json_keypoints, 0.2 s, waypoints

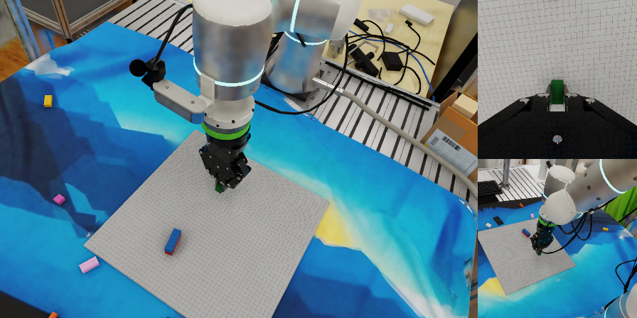R 463 24 47, -1 0 -100, -14 -99 0, 14. Camera 845 200 689, -57 -22 -79, -48 87 10
{"arm": {"points": [464.6, 24.1, 166.8, 465.7, 41.5, 46.8, 460.9, 7.4, 46.8]}}

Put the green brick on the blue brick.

{"arm": {"points": [551.7, 18.8, 176.6, 551.3, 30.7, 56.6, 551.9, 6.7, 56.6]}}
